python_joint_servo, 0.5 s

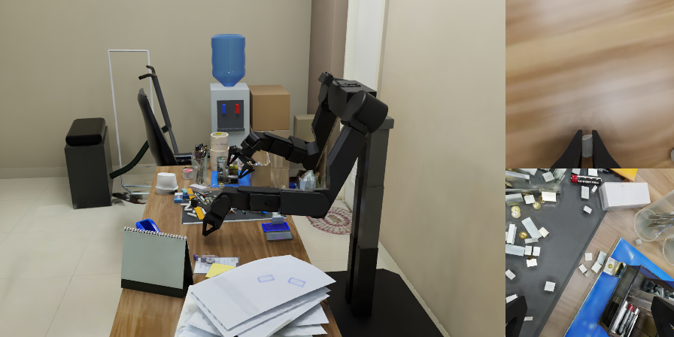R joints -12 20 8 -105 -11 21 79, 446 -228 101, 57 0 -82, 48 -81 33, 99. L joints 32 -13 -14 64 18 -7 -64, 577 225 25, 47 -10 -87, -22 -98 0, 7. Camera 533 1733 824, -8 -94 -34, -100 9 0
right.servo_j([-0.206, 0.348, 0.145, -1.833, -0.184, 0.375, 1.371])
right.gripper.move(0.099)
left.servo_j([0.552, -0.221, -0.250, 1.125, 0.319, -0.114, -1.123])
left.gripper.move(0.007)

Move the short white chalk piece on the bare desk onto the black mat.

left.servo_j([0.571, -0.224, -0.246, 1.145, 0.322, -0.112, -1.127])
left.gripper.move(0.002)
